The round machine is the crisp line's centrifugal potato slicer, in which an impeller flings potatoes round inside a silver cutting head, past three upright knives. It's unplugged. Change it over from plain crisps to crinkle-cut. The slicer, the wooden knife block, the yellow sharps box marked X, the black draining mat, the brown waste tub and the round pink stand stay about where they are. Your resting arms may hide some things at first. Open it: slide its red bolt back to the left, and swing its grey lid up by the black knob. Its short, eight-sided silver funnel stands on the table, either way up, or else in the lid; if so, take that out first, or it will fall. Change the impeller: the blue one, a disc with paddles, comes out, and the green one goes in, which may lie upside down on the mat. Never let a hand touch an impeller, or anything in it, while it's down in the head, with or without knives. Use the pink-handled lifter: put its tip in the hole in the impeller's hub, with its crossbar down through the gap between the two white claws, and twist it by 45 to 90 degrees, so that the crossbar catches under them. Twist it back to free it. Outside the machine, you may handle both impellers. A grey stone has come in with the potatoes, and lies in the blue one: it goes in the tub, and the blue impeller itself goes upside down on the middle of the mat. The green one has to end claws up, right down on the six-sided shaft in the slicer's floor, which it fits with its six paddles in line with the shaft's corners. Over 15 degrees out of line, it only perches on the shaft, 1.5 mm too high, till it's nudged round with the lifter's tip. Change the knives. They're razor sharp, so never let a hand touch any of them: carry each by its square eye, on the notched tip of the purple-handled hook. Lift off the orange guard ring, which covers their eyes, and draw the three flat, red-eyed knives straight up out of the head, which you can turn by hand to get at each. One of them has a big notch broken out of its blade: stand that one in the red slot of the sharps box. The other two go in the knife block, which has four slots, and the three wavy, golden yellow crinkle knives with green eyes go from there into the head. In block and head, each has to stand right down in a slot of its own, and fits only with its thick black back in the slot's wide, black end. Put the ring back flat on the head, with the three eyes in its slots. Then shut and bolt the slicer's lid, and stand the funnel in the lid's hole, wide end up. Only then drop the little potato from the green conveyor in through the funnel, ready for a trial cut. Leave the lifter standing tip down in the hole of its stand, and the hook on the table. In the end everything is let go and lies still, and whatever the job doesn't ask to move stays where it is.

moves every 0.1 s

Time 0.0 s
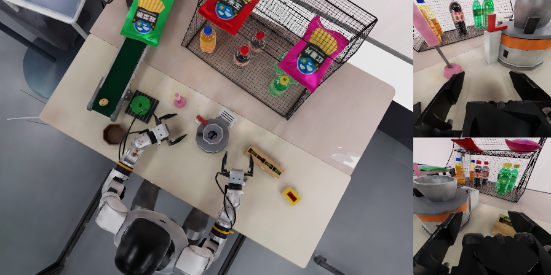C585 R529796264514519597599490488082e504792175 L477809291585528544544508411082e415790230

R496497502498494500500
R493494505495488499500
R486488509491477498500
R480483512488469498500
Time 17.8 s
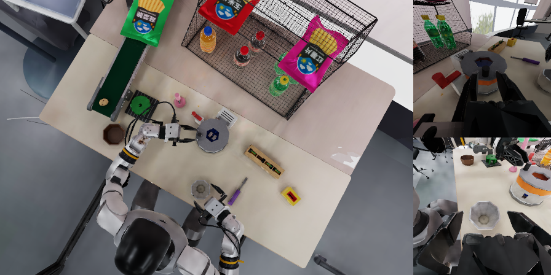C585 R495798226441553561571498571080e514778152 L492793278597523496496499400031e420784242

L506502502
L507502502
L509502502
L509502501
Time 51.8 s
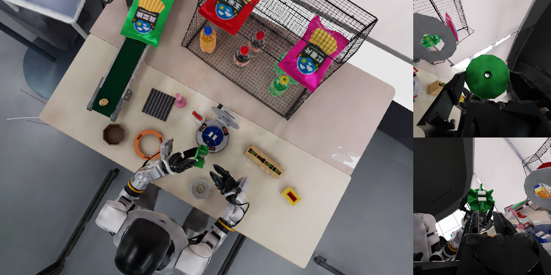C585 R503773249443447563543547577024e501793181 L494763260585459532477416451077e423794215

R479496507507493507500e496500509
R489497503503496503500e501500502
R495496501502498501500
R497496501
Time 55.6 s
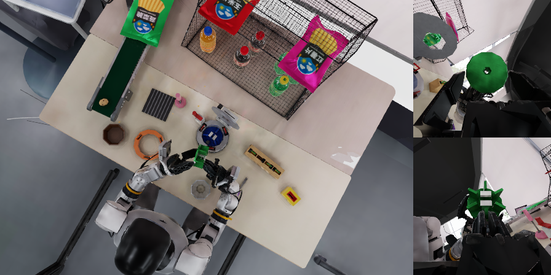C585 R494768255438443554532545584005e502792188 L492764259585458531477416451081e421794213

L493502498
L493503498
L491504498
L491503498
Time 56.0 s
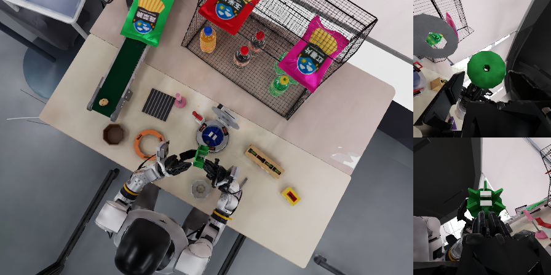C585 R494768255438443554532545584005e502792188 L490765258585458531477416451081e419794212

L491503498
L493502499
L496501499
L497500500
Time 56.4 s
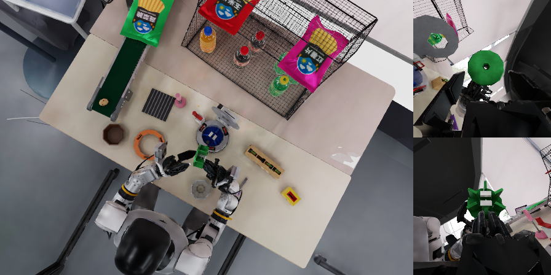C585 R494768255438443554532545584005e502792188 L489765258585458531476416451081e418794211

L498500500
L498500500
L498500500
hold
hold
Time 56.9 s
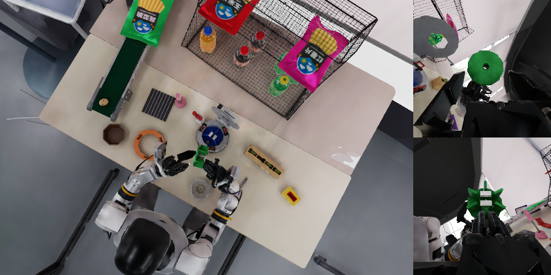C585 R494768255438443554532545584005e502792188 L488765258585458531476416451081e417794211

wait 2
R497503504495499497496 L494503504501498506500
R493505508489499495496 L489505508503495512500
R486512515478499489496 L478508517506490523500
R481516520472499484496 L470510523508486530500
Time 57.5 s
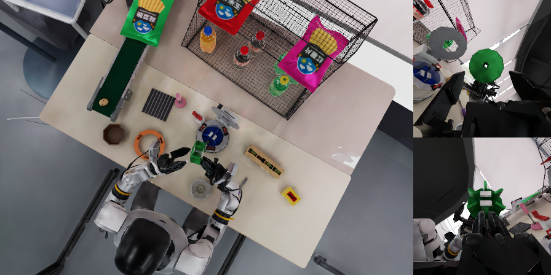C585 R491770259433458562536555576005e503792188 L483768261589473536496416446081e412792212

R479524521470500479496 L464511527511485534500
R479528520471501476496 L462510529513484534500
R481532518474504473495 L460511531515485535500
R484534517476505470496 L459511531516485535500
